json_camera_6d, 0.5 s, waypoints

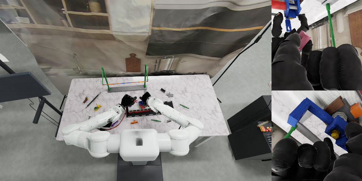R 80 105 1382, -17 59 79, 27 80 -54, 41, tips -7 -135 202, -12 -174 192, -12 -132 120, 20 -127 119, 24 -145 107. L -7 93 1292, 73 23 64, 18 -97 14, 12, tips -6 147 204, -2 160 189, -15 134 118, 3 130 110, 11 131 104. Camera 1382, -2 -52 -85
{"right": {"position": [0.080, 0.105, 1.382], "rotation": [0.948, -0.123, 0.294, 0.271, 0.797, -0.539], "gripper": 0.041, "thumb": [-0.007, -0.135, 0.202], "index": [-0.012, -0.174, 0.192], "middle": [-0.012, -0.132, 0.120], "ring": [0.020, -0.127, 0.119], "little": [0.024, -0.145, 0.107]}, "left": {"position": [-0.007, 0.093, 1.292], "rotation": [-0.659, -0.010, 0.752, 0.176, -0.974, 0.141], "gripper": 0.012, "thumb": [-0.006, 0.147, 0.204], "index": [-0.002, 0.160, 0.189], "middle": [-0.015, 0.134, 0.118], "ring": [0.003, 0.130, 0.110], "little": [0.011, 0.131, 0.104]}}

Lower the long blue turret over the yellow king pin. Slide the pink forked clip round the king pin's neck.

{"right": {"position": [0.082, 0.095, 1.370], "rotation": [0.948, -0.126, 0.293, 0.271, 0.803, -0.531], "gripper": 0.044, "thumb": [-0.007, -0.135, 0.202], "index": [-0.012, -0.174, 0.192], "middle": [-0.012, -0.132, 0.120], "ring": [0.020, -0.127, 0.119], "little": [0.024, -0.145, 0.107]}, "left": {"position": [-0.006, 0.093, 1.292], "rotation": [-0.659, -0.010, 0.752, 0.176, -0.974, 0.142], "gripper": 0.000, "thumb": [-0.006, 0.147, 0.204], "index": [-0.002, 0.161, 0.189], "middle": [-0.015, 0.134, 0.118], "ring": [0.003, 0.130, 0.109], "little": [0.011, 0.131, 0.104]}}
